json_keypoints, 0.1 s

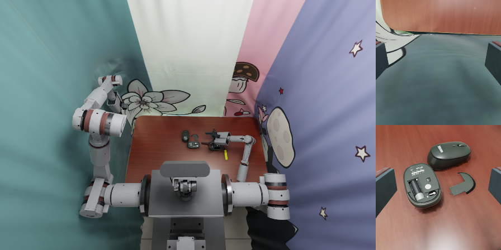R 425 -112 111, 26 80 -53, 93 -35 -8, 78. L 464 375 369, 2 1 -100, -100 -1 -2, 78. Camera -102 -19 1346, 46 1 -89, 0 -100 -1
{"right": {"points": [393.8, -208.8, 174.9, 379.1, -94.8, 114.7, 470.6, -129.6, 106.7]}, "left": {"points": [461.3, 373.9, 489.2, 415.1, 374.6, 368.0, 513.3, 375.7, 370.4]}}

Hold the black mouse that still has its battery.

{"right": {"points": [394.7, -207.1, 176.2, 371.0, -97.9, 110.5, 466.1, -122.4, 108.9]}, "left": {"points": [458.7, 374.1, 489.5, 412.6, 374.8, 368.3, 510.7, 376.0, 370.8]}}
